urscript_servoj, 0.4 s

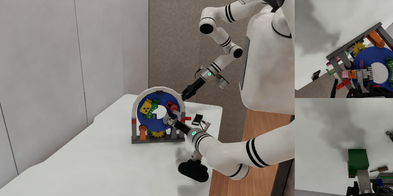R joints 64 93 -86 98 -41 -95 193, 317 -319 90, 66 28 -70, -40 92 0, 35. L joints 11 -105 -48 -70 -152 44 -183, 253 26 121, 51 -84 -21, 78 35 51, 20. Camera 117 763 515, 32 -88 -37, -94 -34 0
servoj([1.1246, 1.6285, -1.4960, 1.7054, -0.7227, -1.6523, 3.3761]) # right
rq_move(112) # right
servoj([0.1901, -1.8246, -0.8362, -1.2293, -2.6524, 0.7694, -3.1945]) # left
rq_move(172) # left

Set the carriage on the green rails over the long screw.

servoj([1.1292, 1.6530, -1.4778, 1.6455, -0.6992, -1.5932, 3.4012]) # right
rq_move(255) # right
rq_move(176) # left
